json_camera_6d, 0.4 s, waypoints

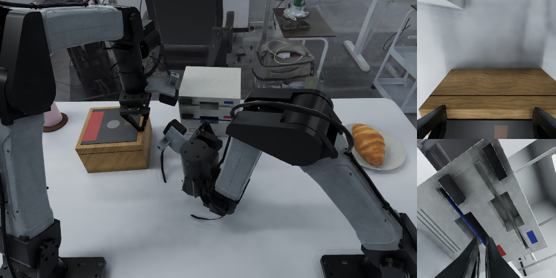R -10 -30 707, 9 -71 70, 47 -59 -66, 10. L -170 -59 702, 2 71 70, 6 70 -71, 81. Camera 563, -2 -70 -71
{"right": {"position": [-0.010, -0.030, 0.707], "rotation": [-0.877, -0.388, -0.285, 0.473, -0.586, -0.658], "gripper": 0.010}, "left": {"position": [-0.170, -0.059, 0.702], "rotation": [0.998, -0.052, 0.027, 0.055, 0.703, -0.709], "gripper": 0.081}}

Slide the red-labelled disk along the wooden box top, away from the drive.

{"right": {"position": [-0.003, -0.018, 0.725], "rotation": [-0.997, -0.021, 0.076, -0.039, -0.710, -0.703], "gripper": 0.009}, "left": {"position": [-0.172, -0.055, 0.703], "rotation": [0.998, -0.058, 0.033, 0.064, 0.696, -0.715], "gripper": 0.080}}
